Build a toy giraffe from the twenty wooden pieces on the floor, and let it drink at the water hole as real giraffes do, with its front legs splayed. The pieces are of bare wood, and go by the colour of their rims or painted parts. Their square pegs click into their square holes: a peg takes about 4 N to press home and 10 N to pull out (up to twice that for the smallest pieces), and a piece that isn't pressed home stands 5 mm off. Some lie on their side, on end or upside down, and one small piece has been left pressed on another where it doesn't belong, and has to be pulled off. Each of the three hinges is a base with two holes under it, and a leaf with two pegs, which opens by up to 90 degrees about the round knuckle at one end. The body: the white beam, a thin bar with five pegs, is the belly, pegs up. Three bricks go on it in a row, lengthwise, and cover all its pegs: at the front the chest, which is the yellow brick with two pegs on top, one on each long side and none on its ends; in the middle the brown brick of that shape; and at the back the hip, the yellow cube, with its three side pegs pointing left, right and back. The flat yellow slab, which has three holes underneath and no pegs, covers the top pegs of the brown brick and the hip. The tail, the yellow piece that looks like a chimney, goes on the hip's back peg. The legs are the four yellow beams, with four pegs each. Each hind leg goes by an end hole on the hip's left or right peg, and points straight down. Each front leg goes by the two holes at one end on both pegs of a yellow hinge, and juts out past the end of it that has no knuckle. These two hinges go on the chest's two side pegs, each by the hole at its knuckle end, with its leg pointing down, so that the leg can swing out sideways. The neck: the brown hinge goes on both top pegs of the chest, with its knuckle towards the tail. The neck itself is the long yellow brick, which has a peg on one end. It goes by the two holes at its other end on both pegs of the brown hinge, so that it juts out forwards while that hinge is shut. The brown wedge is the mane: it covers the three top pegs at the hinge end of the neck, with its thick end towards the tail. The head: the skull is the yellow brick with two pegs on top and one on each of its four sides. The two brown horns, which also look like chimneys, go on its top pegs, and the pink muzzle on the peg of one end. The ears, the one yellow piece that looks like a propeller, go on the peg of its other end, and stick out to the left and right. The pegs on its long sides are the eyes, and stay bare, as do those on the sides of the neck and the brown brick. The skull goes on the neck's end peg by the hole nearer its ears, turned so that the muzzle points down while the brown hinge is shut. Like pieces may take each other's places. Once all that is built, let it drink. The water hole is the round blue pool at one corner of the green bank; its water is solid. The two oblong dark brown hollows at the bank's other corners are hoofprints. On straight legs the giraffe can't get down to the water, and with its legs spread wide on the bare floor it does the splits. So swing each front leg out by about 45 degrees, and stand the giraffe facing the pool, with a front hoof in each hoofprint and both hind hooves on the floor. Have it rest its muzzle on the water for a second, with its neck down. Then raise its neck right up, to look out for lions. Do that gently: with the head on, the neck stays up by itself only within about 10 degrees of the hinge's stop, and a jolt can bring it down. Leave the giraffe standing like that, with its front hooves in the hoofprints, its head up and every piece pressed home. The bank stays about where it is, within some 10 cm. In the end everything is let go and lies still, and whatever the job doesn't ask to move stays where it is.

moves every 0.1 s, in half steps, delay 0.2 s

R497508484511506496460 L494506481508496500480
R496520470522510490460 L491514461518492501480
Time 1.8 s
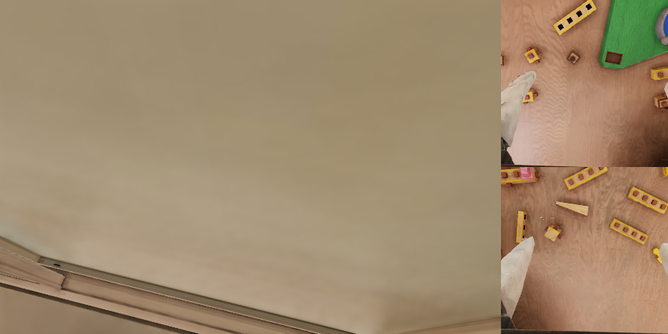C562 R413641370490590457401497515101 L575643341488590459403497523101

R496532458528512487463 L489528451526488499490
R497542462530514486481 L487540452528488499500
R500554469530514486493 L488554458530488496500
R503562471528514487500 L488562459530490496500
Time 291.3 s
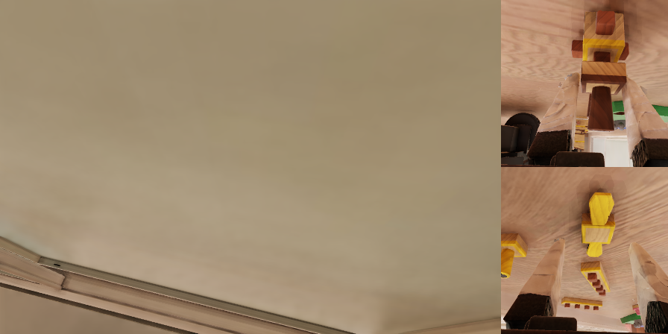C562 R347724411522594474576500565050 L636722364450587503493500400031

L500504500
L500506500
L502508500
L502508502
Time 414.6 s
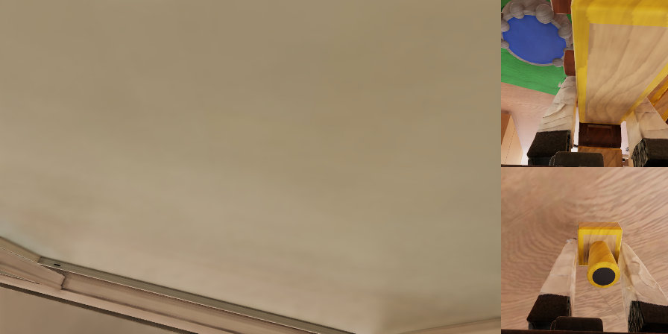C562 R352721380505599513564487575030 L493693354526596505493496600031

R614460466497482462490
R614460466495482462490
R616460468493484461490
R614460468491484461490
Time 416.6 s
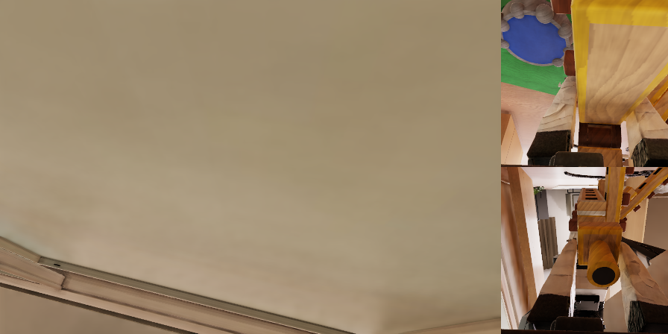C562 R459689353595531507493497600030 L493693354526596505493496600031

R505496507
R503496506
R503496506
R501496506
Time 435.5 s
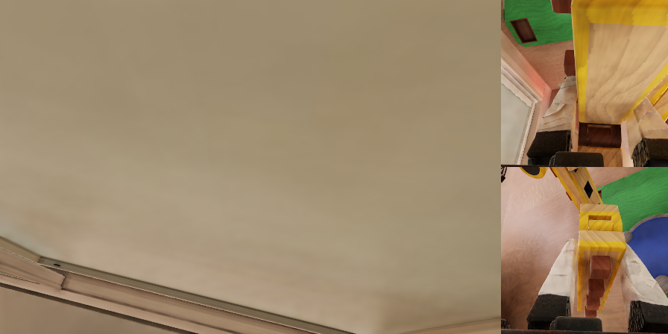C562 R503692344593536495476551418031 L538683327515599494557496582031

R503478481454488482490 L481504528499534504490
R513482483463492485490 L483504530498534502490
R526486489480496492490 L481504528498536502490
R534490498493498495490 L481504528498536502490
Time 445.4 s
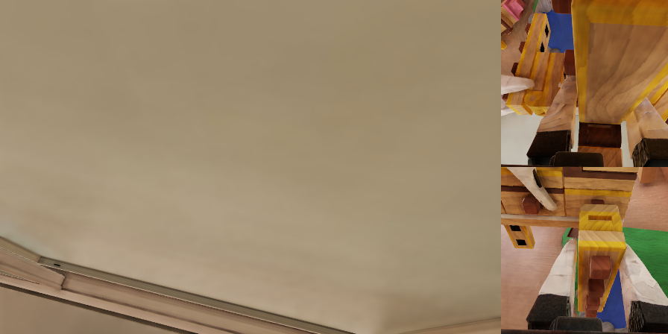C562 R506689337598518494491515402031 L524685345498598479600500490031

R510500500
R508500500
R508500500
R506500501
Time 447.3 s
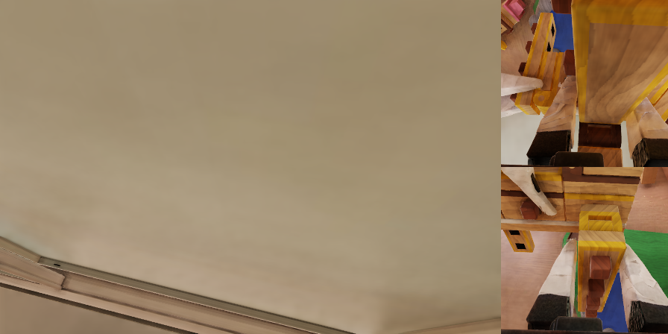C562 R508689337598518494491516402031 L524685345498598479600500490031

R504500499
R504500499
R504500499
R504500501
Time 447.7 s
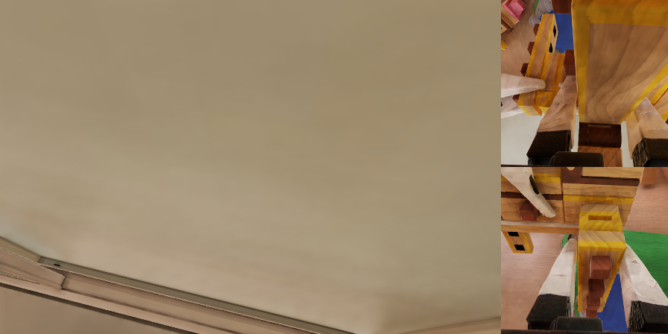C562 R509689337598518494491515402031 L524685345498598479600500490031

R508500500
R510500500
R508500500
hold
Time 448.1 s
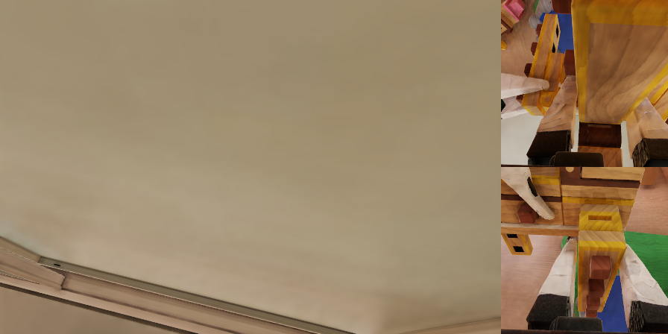C562 R510689337598518494491515402031 L524685345498598479600500490031

hold
hold
R508498500499498496490 L489498504501500504490
R513496502499496492490 L479496508503500506490
R514494499497498494490 L473496507503500507490
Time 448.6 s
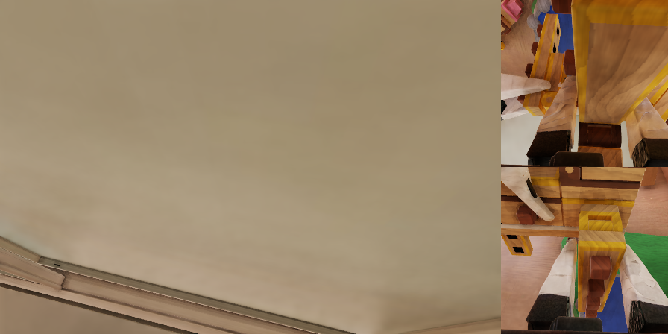C562 R511689337598517494491515402031 L524685345499598479600499490031

R516492499 L469494506502502510490
R514490497 L468494504502502512490
R512490500 L471494506502502512490
R512490500 L471494506504502511490
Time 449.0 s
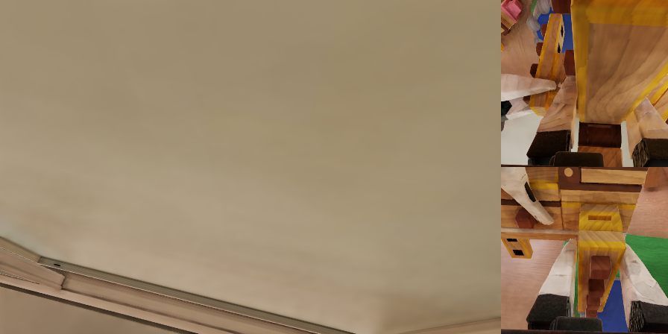C562 R512689337599516495492516402031 L524686345500598479600498491031

R512490500 L471494508504502511490
R506492499 L478494504504502509490
R500494500498500498490 L484494503501502508490
R496496499 L488496502501502508490
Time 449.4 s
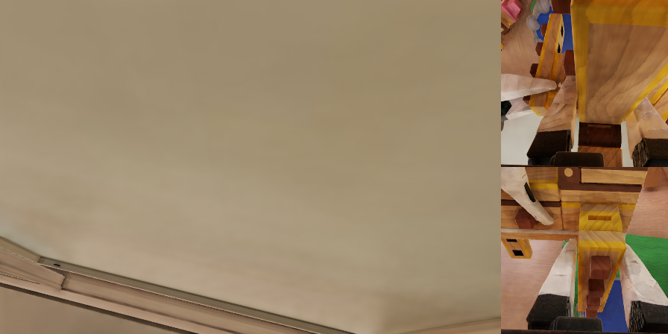C562 R512689337599516495492516402031 L524686345500598479600498491031

R491498498498500502490 L492496501501502506490
R487500498 L498498500
R484504499501502504490 L502498500500502502490
R486504499 L504498497
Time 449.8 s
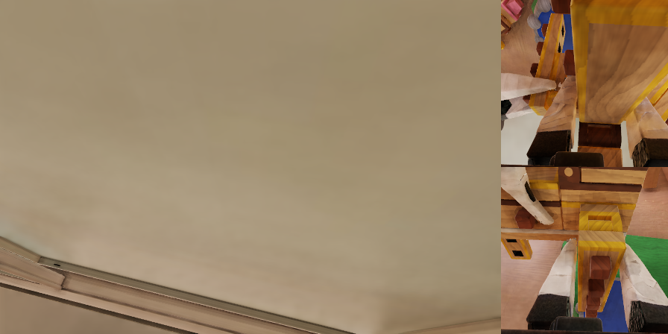C562 R511689337599516495492516402031 L524685345499598479600499491031

R490504500 L504498497
R492502501 L504500497
R492502500 L504500497
R492502500 L504500497
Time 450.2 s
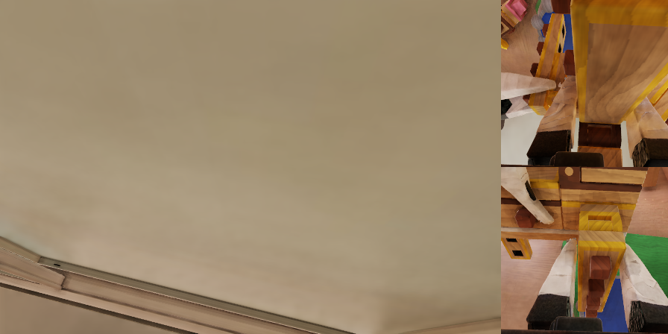C562 R511689337598517494492516402031 L523685345497598479600501490031

R492504501 L504500497
R494504499 L504500497
R494502499 L504500497
R496502499 L504500497
R496502499 L504500497
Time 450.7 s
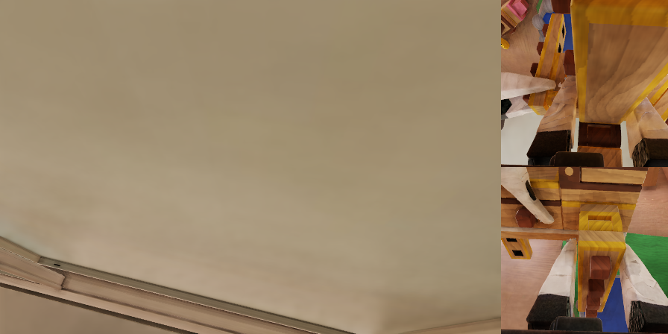C562 R510689337598517494492516402031 L523685345497598479599501490031

R496504501 L504500497
R496504501 L504500499
R498504500
R498504500
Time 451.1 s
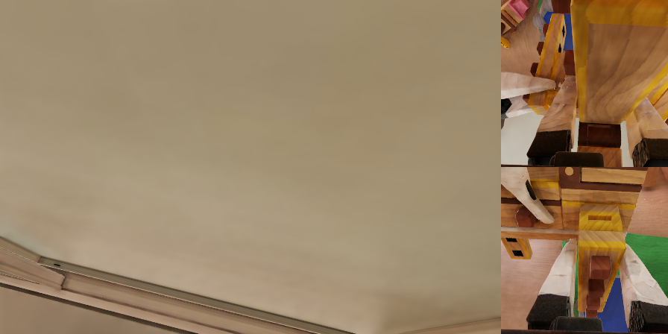C562 R510688337598517494492515402031 L523685345496598479599502490031

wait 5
R500502500500500500520 L500500500
R500500500500500500520
R486496501500500500516
R483480505499498494500 L486500503503500507490
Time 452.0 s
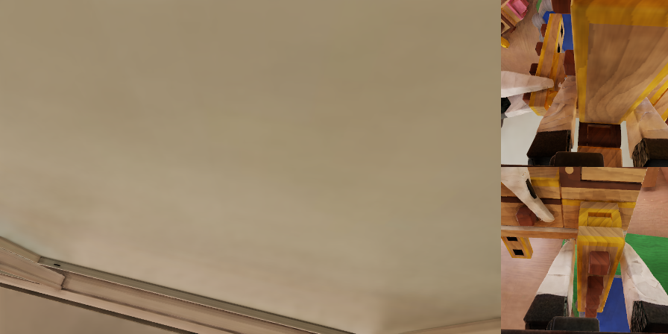C562 R509689336598518494491516402040 L524685345499598478600499490031

R469482506496498491500 L486498501501500506490
R456490504496500491500 L492498500
R482524512496504480500 L494500501
R514550520496508470500
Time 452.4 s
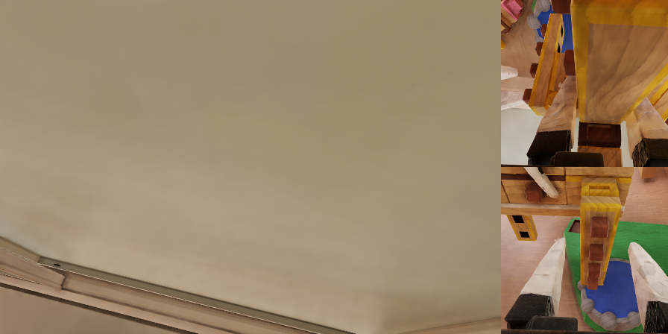C562 R502691338598518494491517402049 L524685345498598479600500490031

R537552532499504474500
R546536538500500480500
R537508522499498484500
R528490507496498489500
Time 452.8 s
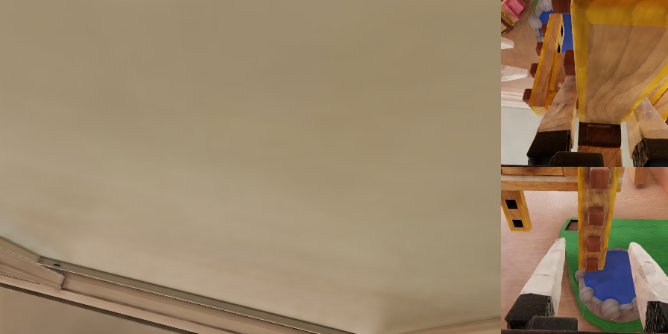C562 R500700340599505489488517402049 L524685345498598479600500490031

R521484502497498493500
R520482500497498493500
R520480500497498493500
R518480499497498493500
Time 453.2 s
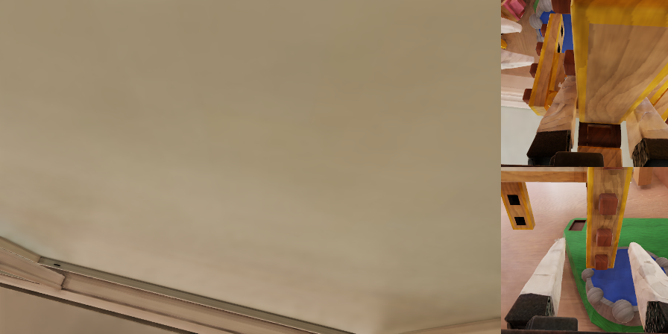C562 R502702342599502489488517402049 L524685345498598479600500490031

R514486499
R506494499
R504496499
hold
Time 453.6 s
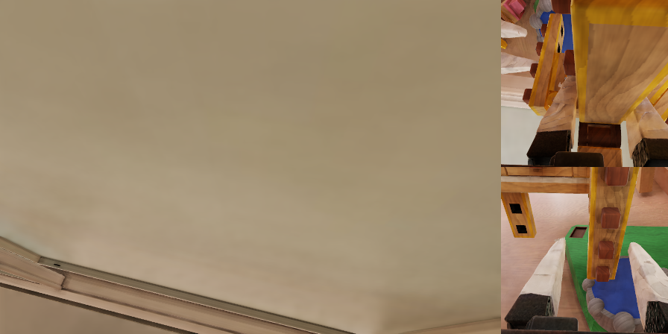C562 R504700341599499489490516402049 L524685345498598479600500490031

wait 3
R507508493498500502500
R512514486499498504500
R512514486
R513508492
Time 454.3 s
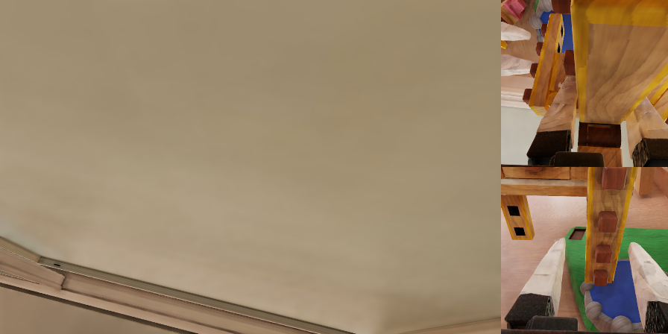C562 R505700340599499490490516402049 L524685345498598479600500490031

R516506497
R516504501
R515504505
R515506503
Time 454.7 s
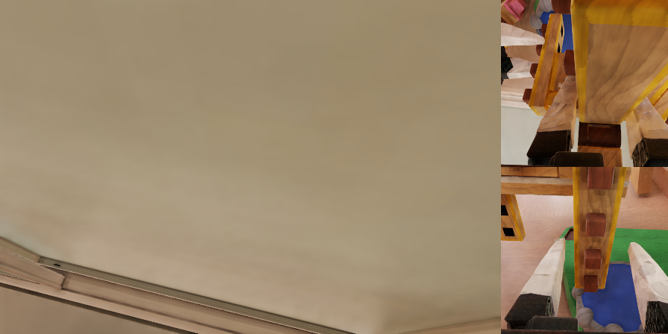C562 R507701338600500490490515402049 L524685345498598479600500490031

R513506504
R509504504502498502460
R503504506502498502460
R500504502502500502465
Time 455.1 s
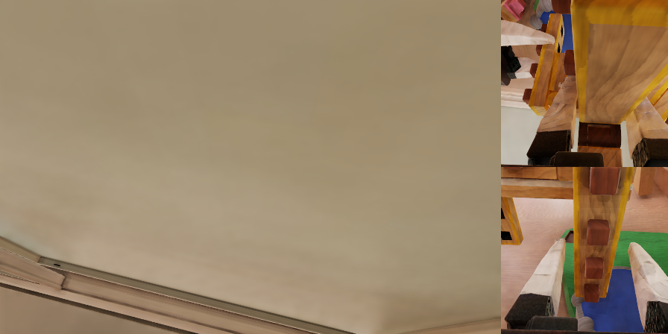C562 R510701338600500490490515402042 L524685345498598479600500490031

R500504500500500502470
R500504500500500502470
R500504500500500502470
hold
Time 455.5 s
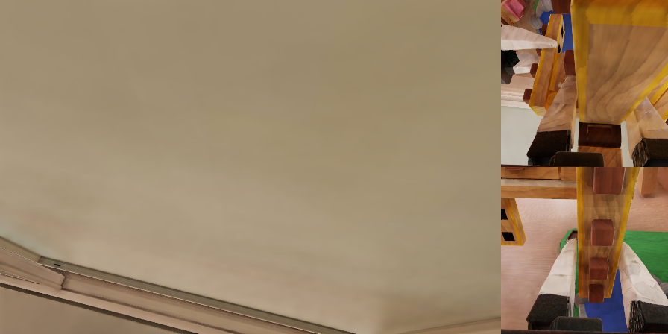C562 R510701339600500491491516402031 L524685345498598478600500490031

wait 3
R494498499501498514490
R487494498501496524490
R484490499504494530490 L498498498
R481488497504496530490 L496498499
R481488495504496530490 L496498499
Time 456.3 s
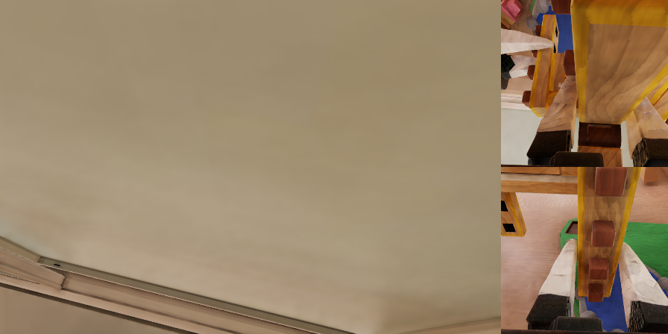C562 R509701339599511493491515402031 L525686345499598478599499490031

R481488495502496530490 L496498501
R481486495502496530490
R481486495502496532490
R483482495504494530490
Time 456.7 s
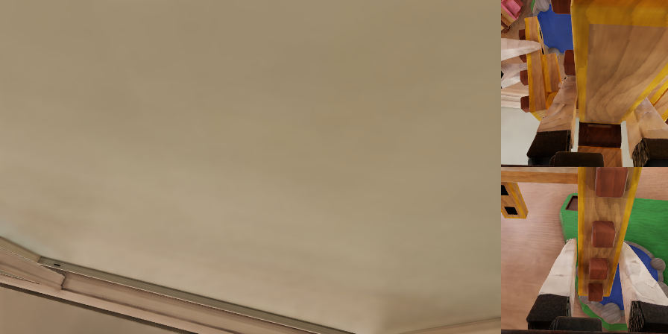C562 R506700339595532497491516402031 L524685345498598478600499490031

R485482495504496530490
R485482495501496528490
R485484495501496528490
R487482494501496528490
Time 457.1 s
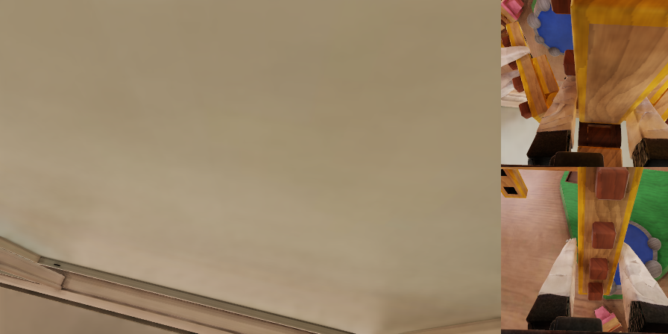C562 R503698339585553501491516402031 L524685345498598478600500490031

R489482494502496530490
R495486495501498516490
R501490494
R503496495
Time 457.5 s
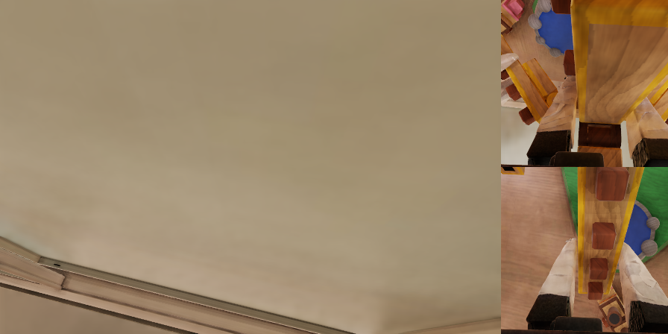C562 R500696339572569505492516402031 L524685345498598479599500490031

R503496493
R503496495
R505496495
R503498495
R503498495
R501498496
hold
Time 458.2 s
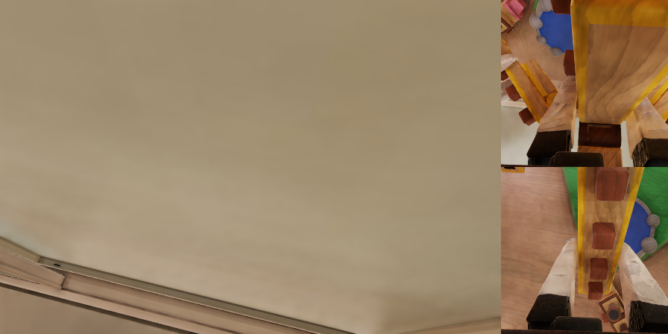C562 R500696339571570505492516402031 L524685345498598478600500490031

hold
R498496498499500506490
R496492499501498514490
R496494503502496512490
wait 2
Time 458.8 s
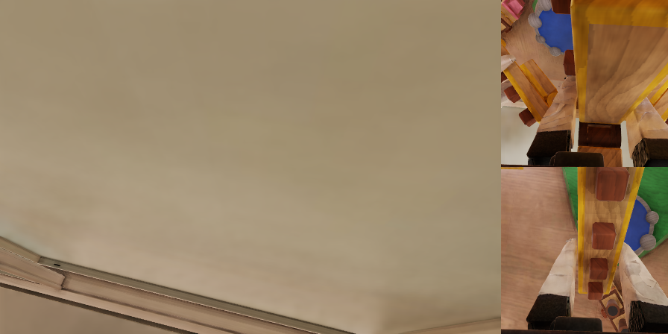C562 R500695338568573506491516402031 L524685345498598478600500490031

hold
hold
R500500502500500500518
R500498498500500500518
R486488499500500500515
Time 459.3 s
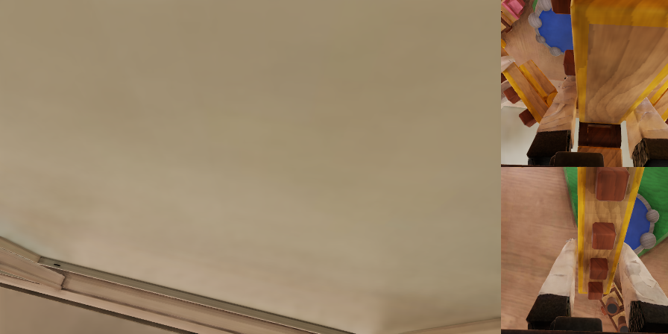C562 R499695338567574506492516402032 L524685345498598478600500490031

R471480499 L507502495
R445478500499498506500 L507502495
R427482500496496511500 L505502495
R402508500492492520500 L486500492497494505490
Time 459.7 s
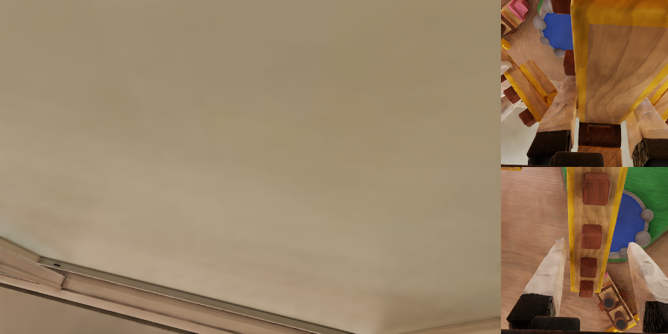C562 R497692338567574506491515402047 L523685345497598479599501489031

R390530500489488527500 L468500490496488509490
R385542505489488530500 L444500482493482516490
R388544509492488532500 L430500477492478520490
R388544509492486532500 L437500477493480518490
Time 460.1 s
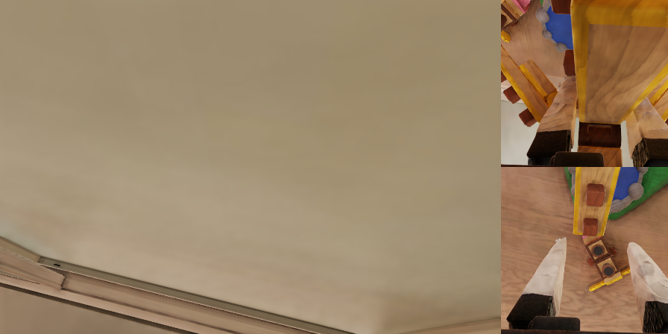C562 R480695337557582504497507400048 L520685343495597477600504494031

R389544507491486530500 L450500485494484513490
R388546511493486530500 L472500493498492509490
R389548515496486531500 L487500498
R389548515496484531500 L496500501
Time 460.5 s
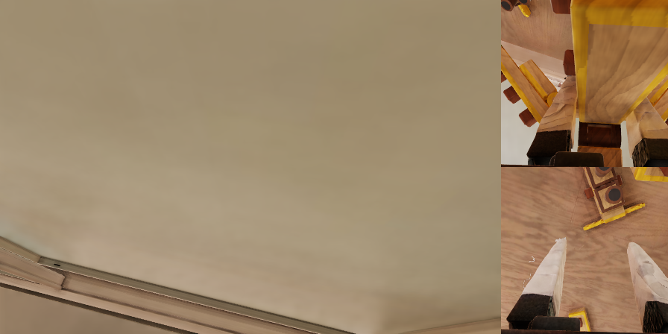C562 R459703337538592502507500400048 L510685339489595471599513506031

R391548515496484531500
R389550517498486533500
R389548517500486531500
R407550515501488526500
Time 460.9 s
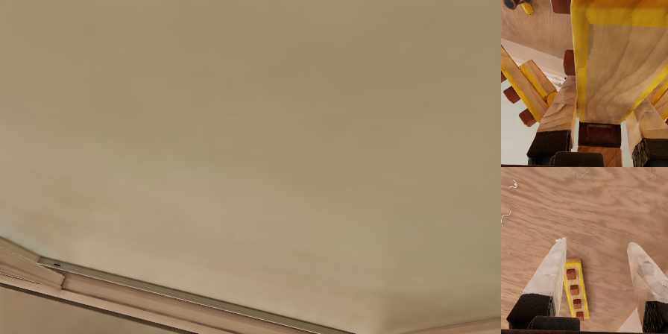C562 R438712336517598499518496402048 L509685339488595471599514506031

R423552514500490522500
R458544514500494512500
R481536516
R494520513
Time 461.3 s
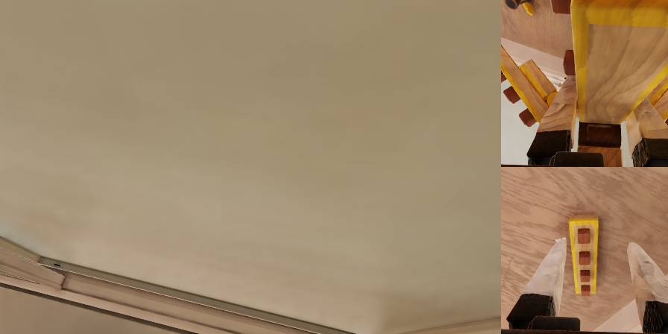C562 R422721338501600498527498404048 L509685339488595471599515506031

R496510509
R495504505
R495502505
R495502505
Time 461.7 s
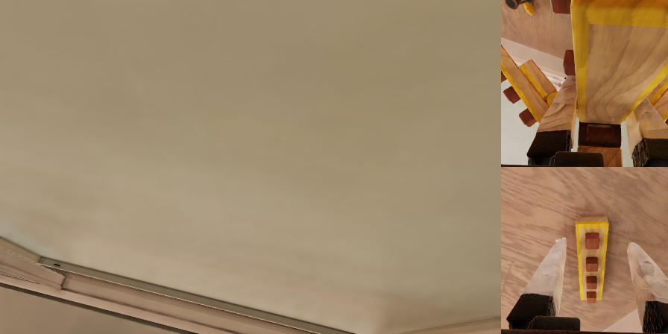C562 R421724339500600499527499404048 L509685339488595471599515506031

R495502507
R497500505
R499500504
hold
hold
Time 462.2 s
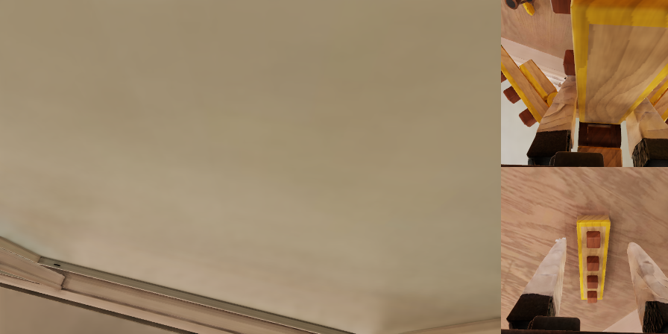C562 R420724339500600499527499404048 L509685339488595471599515507031

R490512500500496500500
R482520499502492502500
R482522499502494502500
R494522499
R500520500
R500518502
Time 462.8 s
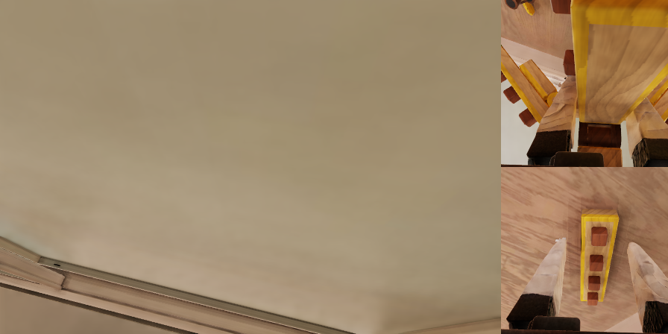C562 R417727339499600499531500405048 L509685339488595471599515507031

R500516500
R500516500
R502516500
R502514500
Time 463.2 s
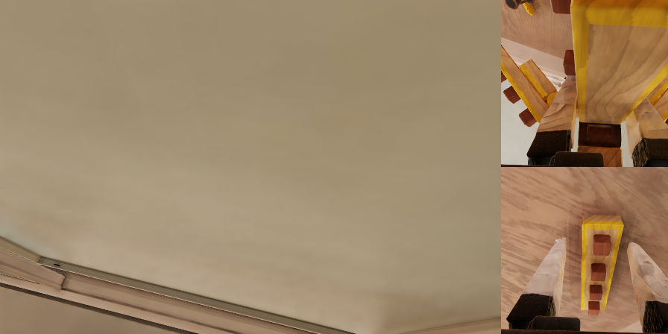C562 R417731339499600500531500405048 L509685339488595471599515507031

R502508500500500500460
R500504500500500500460
R502502500500500500467
R500502500500500500470
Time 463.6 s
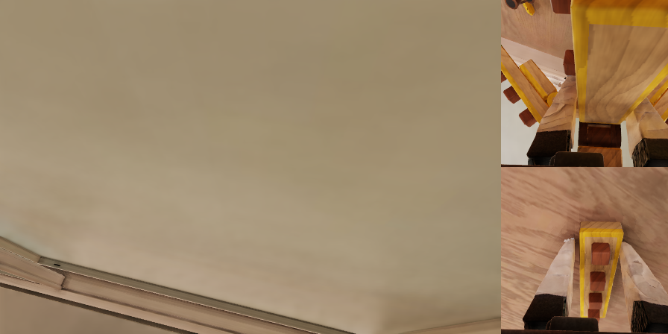C562 R417732339499600500531500405032 L509685339488595471599515507031

R502502500500500500470
R502502500500500500470
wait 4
R504484499
R506466497
R516442501500502492490
R530426498499504484490
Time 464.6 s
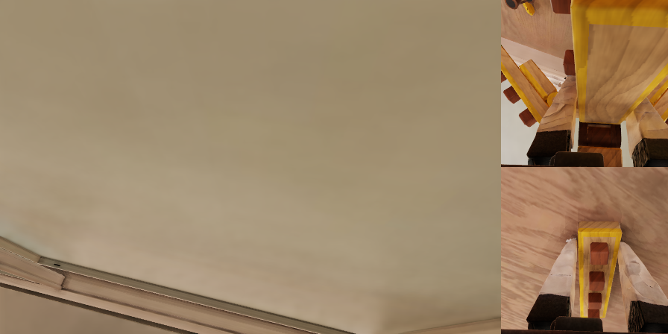C562 R417732340499600500532500405031 L509685339488595471599515507031

R558426507500508469490
R580430513502512457490
R590436522505512452490
R590438522507512450490
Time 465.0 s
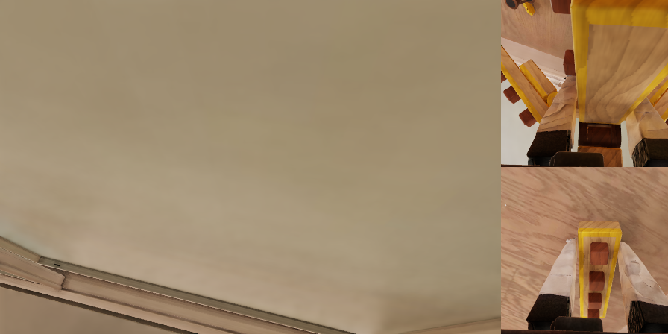C562 R426720341515599500528496404031 L509685339488595471599515507031

R592438523509512449490
R592440525509510449490
R593440527511510449490
R593442529513510451490
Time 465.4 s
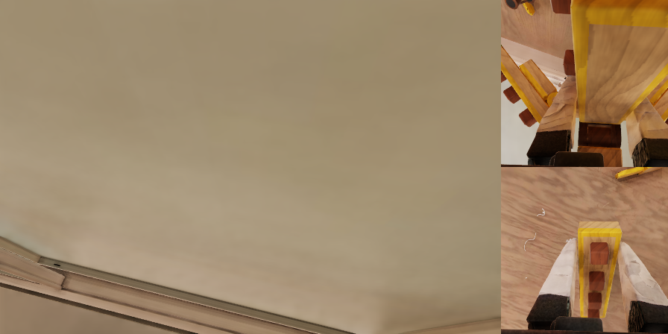C562 R444709345549587502517493402031 L509685339488595471599515507031

R593442529513508451490
R593442531515508448490
R592444534517506450490
R592444534515504450490
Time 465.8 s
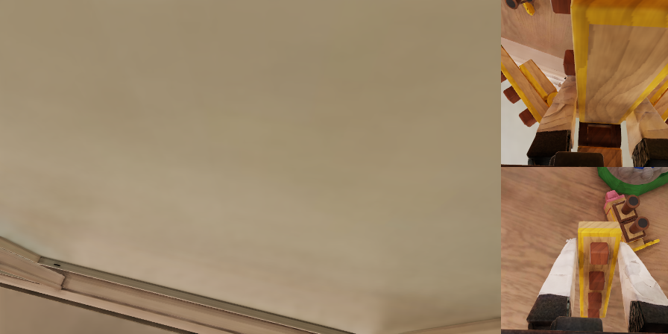C562 R463698349577564503508496400031 L509685339488595471599515507031

R593442531515504448490
R594442533517502448490
R585454531517500458490
R578466526512500467490
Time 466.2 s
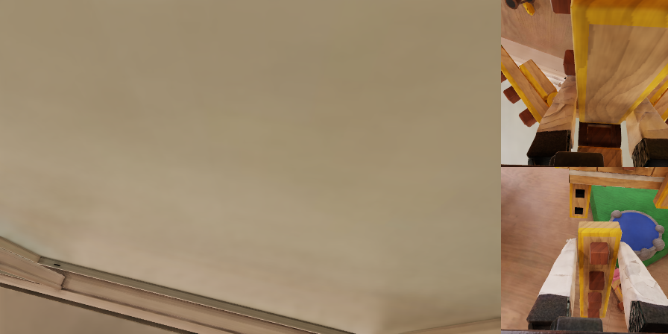C562 R481686354595532504503504400031 L509685339488595471599515507031

R558482516505500481490
R539494511502500491490
R517498503
R506498501
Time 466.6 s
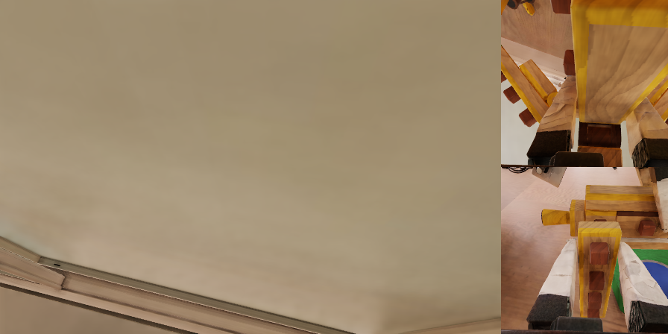C562 R494681358599513506504510401031 L509685339488595471599515507031

hold
hold
R502496498
R502496498
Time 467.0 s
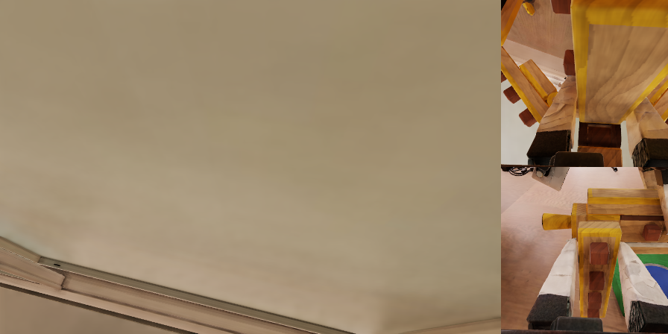C562 R495681358599512505504510401031 L509685339488595471599515507031

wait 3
R501504496498500502490
R502508491499500504490
R502510487499500506490
R502504489
